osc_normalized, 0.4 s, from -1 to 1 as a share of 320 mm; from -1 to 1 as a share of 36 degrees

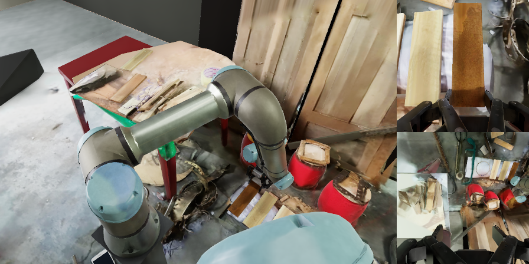R 376 -378 963, 49 1 -87, 0 100 1, 88. L 591 177 127, -22 7 -97, 8 100 5, 59. Camera -123 2 1243, 55 41 -73, 59 -81 0

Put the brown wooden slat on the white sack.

[0.000, 0.000, 0.000, 0.000, 0.000, 0.000, -1.00, -0.002, 0.003, -0.022, 0.004, 0.001, -0.003, 0.57]
